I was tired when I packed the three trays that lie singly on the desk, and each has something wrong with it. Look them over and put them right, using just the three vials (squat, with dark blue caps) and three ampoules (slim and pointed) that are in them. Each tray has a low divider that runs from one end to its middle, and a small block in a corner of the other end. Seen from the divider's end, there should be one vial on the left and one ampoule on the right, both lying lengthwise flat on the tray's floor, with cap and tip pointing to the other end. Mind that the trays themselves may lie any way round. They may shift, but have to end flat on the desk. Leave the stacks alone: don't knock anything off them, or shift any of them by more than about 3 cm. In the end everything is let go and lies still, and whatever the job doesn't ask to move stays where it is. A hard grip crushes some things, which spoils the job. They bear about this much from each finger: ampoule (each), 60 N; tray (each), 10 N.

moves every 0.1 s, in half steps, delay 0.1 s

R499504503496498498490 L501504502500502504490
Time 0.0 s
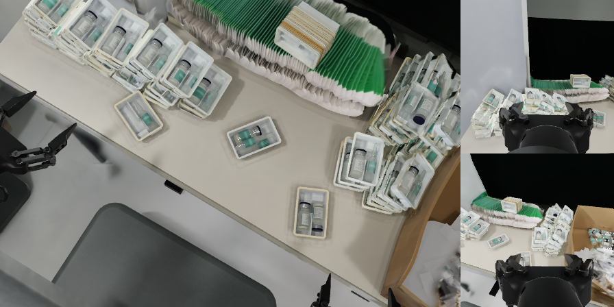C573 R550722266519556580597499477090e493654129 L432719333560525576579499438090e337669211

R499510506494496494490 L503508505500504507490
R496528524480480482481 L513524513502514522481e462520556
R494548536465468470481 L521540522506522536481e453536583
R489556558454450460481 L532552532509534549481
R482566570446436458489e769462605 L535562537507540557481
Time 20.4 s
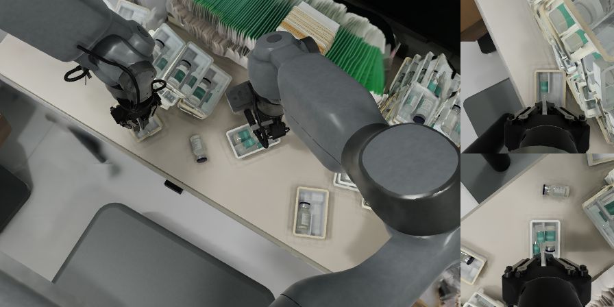C573 R520772340499600500460500591010e550637275 L456775342492600495581509558010e410627352

hold
hold
R501500497 L500500500500500500514
L500498500500500500505
hold
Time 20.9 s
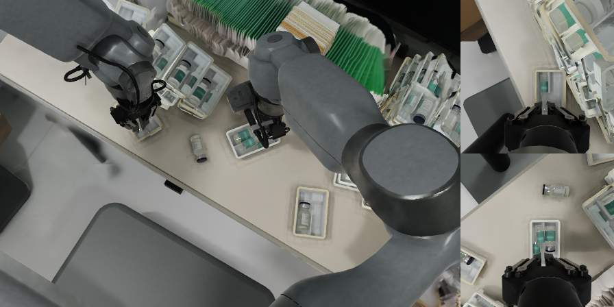C573 R520772340499600500460500592010e550637275 L456775342492600495581509558018e410627352

R502498499
R502492499 L500492500
R500488500 L500486500
R501466502 L500462500
R501446506 L500442500
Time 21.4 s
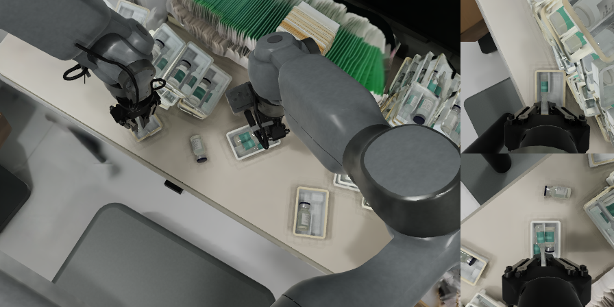C573 R520772339499600499460501591010e551636274 L456773342492600495581509558016e409625352

R508448505503494498500 L511440498502492496500
R510460501503490498500 L519452493503484493500
R530478477501470497500 L543474483505460485540
R549488461500452496500 L567488480508440479540
R569494441499438491500 L578496471505426474540
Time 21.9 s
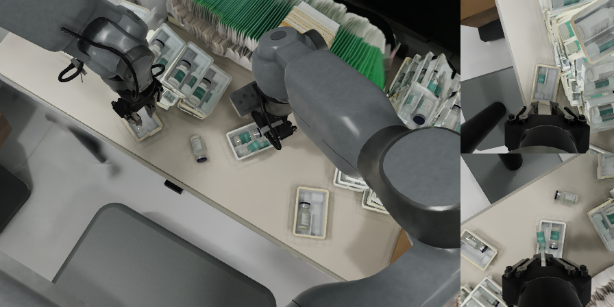C573 R525764334501600499441501581010e555629270 L464762342502600500561499579045e400624352

R575492431499426491500 L588496467502416468522
R576494421496424493500e537468442 L585500467495414465510e448600499
R575498419495426491500e534474441 L583504463491418463500e470592493
R563508431496438493500 L569514474490432469500
R552514440495448496500 L554526474488442472500
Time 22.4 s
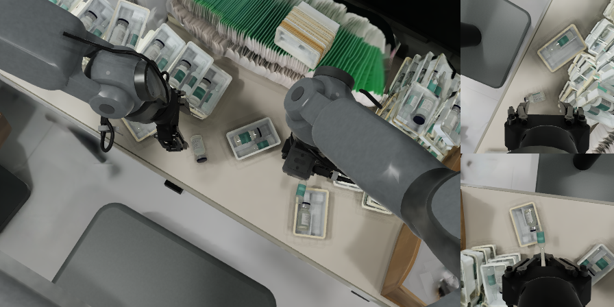C573 R541765316508600498404509526010e561622260 L485762336529595509490494599066e389644353

R535510465496468498500 L532522487491464482500
R517506482499486498500e493478507 L515516493495482491500e511512498
R504498500e488478515 L507506503500492496500e513494502
R507494503
R502492511
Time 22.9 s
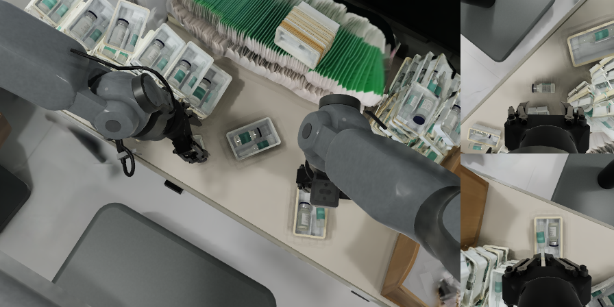C573 R545768310510600498401510512010e562620257 L490766334535593510472500596066e388652351

R501494509
R501494509
R501494509
R501496506
R500498504
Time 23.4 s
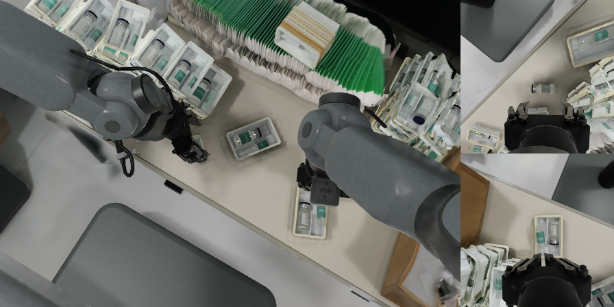C573 R546767310510599498401510511010e562619257 L490766334535593511472500596066e388652351

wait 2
R501502497500506500500 L493506497
R500504493500510500500 L487512494
R499508487500514500500 L481522493
R497512480498516501500e495494508 L481526493
R496518482498510501500e491496512 L488528496
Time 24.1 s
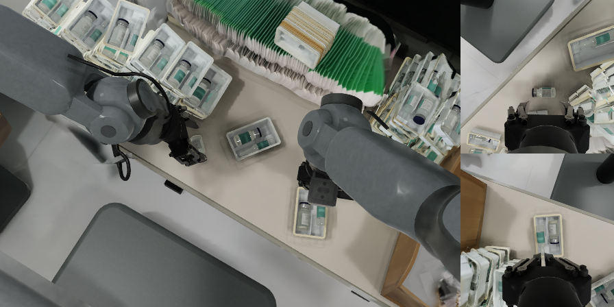C573 R545768309509600498403510521010e562620258 L488769333536593511472499596066e388653351

R501518490500504500500 L494530499
R500518496 L498528501
R500520493 L499524498
R500522493 L497516499499500503490
R499524494e489508521 L497508499499500503490
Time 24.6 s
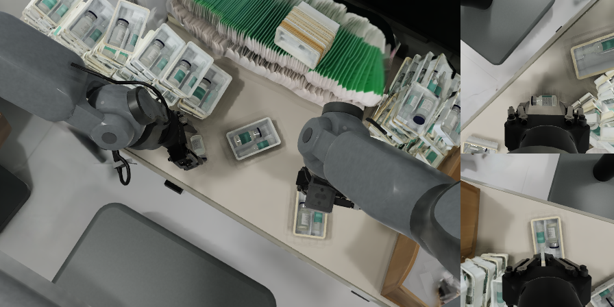C573 R546772308509600498403510522010e561621260 L487774333535593511472499596064e389656350

R499522494e488506522 L499504498498500501481
R501518494 L498502501500500500487
R500512496 L497502499500500500492
R500508496 L497502499500500500493
R500504496 L497502499498500501493
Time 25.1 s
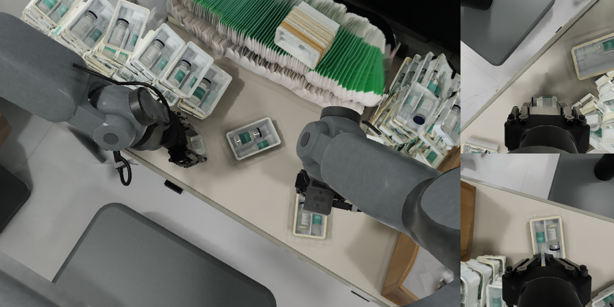C573 R546775308509600498403510522010e560622262 L487774333535593511472499596052e389656350

R500504496 L497502499498500501493
R500504496
R500504496
R498502497
hold
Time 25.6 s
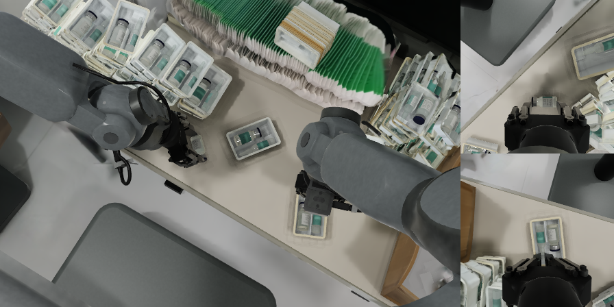C573 R546775308509600498403510522010e560622262 L487774333535593511472500596052e389656350

hold
R499500498497500499505
R499500498497500499505
L500500500
R501498502
R501492502 L500494500
